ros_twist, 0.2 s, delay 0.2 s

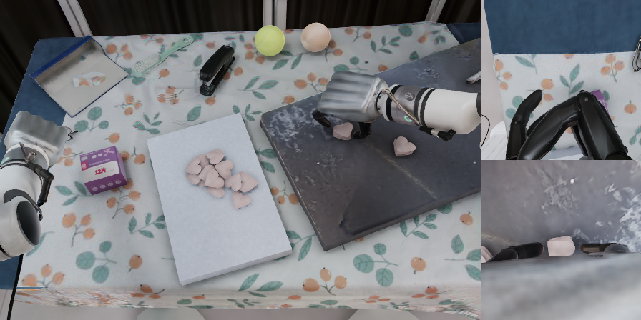R 490 -103 48, -8 4 -100, 47 89 -1, 44, tips -14 92 126, -24 130 141, -27 82 85, -45 82 84, -55 84 62. L 371 417 105, -13 11 -99, 99 -2 -13, 51, tips 31 87 124, 48 130 135, 39 81 78, 58 80 75, 65 81 53. Camera 21 16 740, 50 8 -86, 4 -100 -7

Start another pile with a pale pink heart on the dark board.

right_twist: {linear: {x: -0.026, y: 0.037, z: 0.093}, angular: {x: 0.02, y: -0.06, z: 0.28}}
right_gripper: {position: 0.052}
right_thumb: {thumb_x: 0.000, thumb_y: 0.000, thumb_z: 0.000}
right_index: {index_x: 0.000, index_y: 0.000, index_z: 0.000}
right_middle: {middle_x: 0.000, middle_y: 0.000, middle_z: 0.000}
right_ring: {ring_x: 0.000, ring_y: 0.000, ring_z: 0.000}
right_little: {little_x: 0.000, little_y: 0.000, little_z: 0.000}
left_twist: {linear: {x: 0.000, y: 0.000, z: 0.000}, angular: {x: 0.00, y: 0.00, z: 0.00}}
left_gripper: {position: 0.055}
left_thumb: {thumb_x: 0.000, thumb_y: 0.000, thumb_z: 0.000}
left_index: {index_x: 0.000, index_y: 0.000, index_z: 0.000}
left_middle: {middle_x: 0.000, middle_y: 0.000, middle_z: 0.000}
left_ring: {ring_x: 0.000, ring_y: 0.000, ring_z: 0.000}
left_little: {little_x: 0.000, little_y: 0.000, little_z: 0.000}
